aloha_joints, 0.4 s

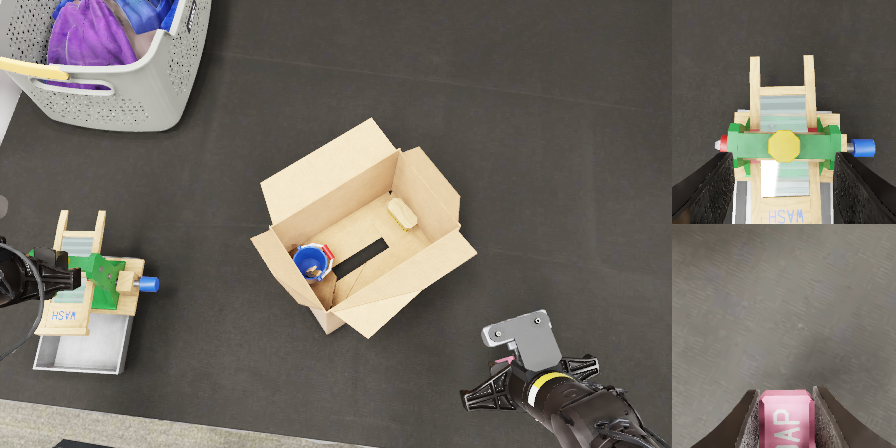R joints 27 71 -24 -8 26 9, 217 -218 80, 36 13 -92, 37 -93 2, 26. L joints 19 60 -45 -9 51 18, 249 354 209, 49 3 -87, 7 -100 0, 52. Camera 85 -12 854, 36 4 -93, 12 -99 0
[0.334, 1.053, -0.782, -0.162, 0.892, 0.309, 0.52, 0.472, 1.246, -0.423, -0.133, 0.447, 0.158, 0.26]

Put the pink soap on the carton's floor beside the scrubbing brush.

[0.334, 1.053, -0.782, -0.162, 0.892, 0.309, 0.52, 0.712, 1.091, -0.668, -0.443, 0.753, 0.369, 0.15]
